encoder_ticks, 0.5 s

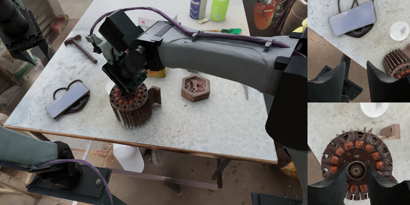R joints 62 126 114 -38 -1 0, 256 185 139, 28 57 -77, 89 -46 -1, 30. L joints 19 77 87 -75 -9 -19, 247 410 253, 34 29 -89, 65 -76 0, 35. Camera -86 6 564, 57 16 -81, 17 -98 -8
2754,3486,3348,1610,2039,2049,30,2261,2929,3038,1198,1942,1828,35

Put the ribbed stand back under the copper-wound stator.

2753,3488,3339,1619,2044,2044,0,2261,2929,3039,1198,1942,1828,35
